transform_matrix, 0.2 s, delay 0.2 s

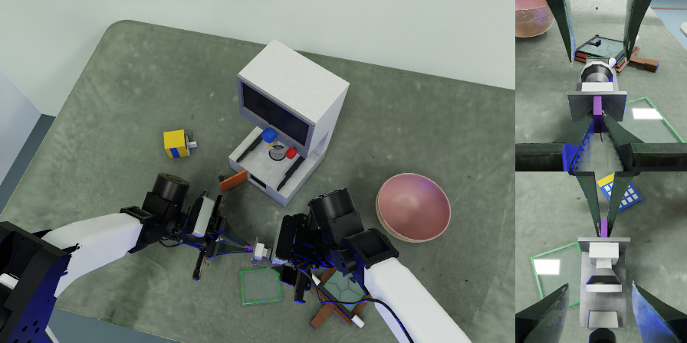R 312 5 89, -3 55 -83, 100 1 -3, 48. L 314 74 63, 0 -94 -35, -100 -1 2, 6. Camera 159 7 787, 40 10 -91, 24 -97 -1
right matrix: 0.008 1.000 -0.030 0.312 0.832 0.010 0.554 0.005 0.554 -0.029 -0.832 0.089; gripper: 0.048
left matrix: 0.019 -1.000 0.000 0.314 -0.350 -0.007 -0.937 0.074 0.937 0.017 -0.350 0.063; gripper: 0.006

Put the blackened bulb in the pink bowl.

right matrix: 0.002 1.000 -0.018 0.315 0.833 0.009 0.553 0.013 0.553 -0.016 -0.833 0.063; gripper: 0.046
left matrix: 0.018 -1.000 -0.001 0.314 -0.350 -0.005 -0.937 0.074 0.937 0.018 -0.350 0.063; gripper: 0.000
